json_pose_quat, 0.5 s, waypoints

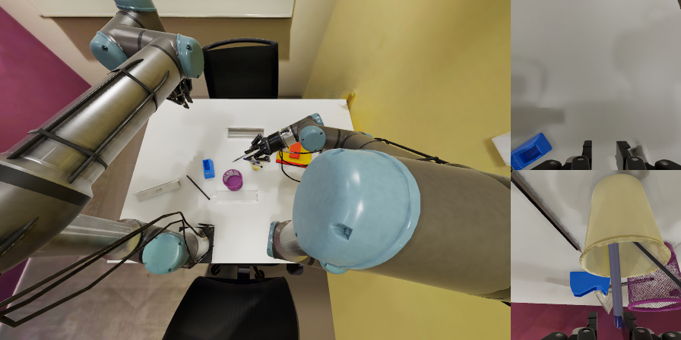R 379 16 128, -21 86 -47, -97 -24 0, 27. L 551 261 262, 0 0 -100, 93 -36 -1, 26. Camera 71 -14 764, 35 0 -94, 0 -100 0
{"right": {"position": [0.379, 0.016, 0.128], "rotation": [0.317, -0.674, 0.530, 0.406], "gripper": 0.027}, "left": {"position": [0.551, 0.261, 0.262], "rotation": [0.003, -0.825, -0.566, 0.001], "gripper": 0.026}}

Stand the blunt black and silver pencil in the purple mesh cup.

{"right": {"position": [0.383, 0.005, 0.166], "rotation": [0.319, -0.675, 0.529, 0.404], "gripper": 0.026}}
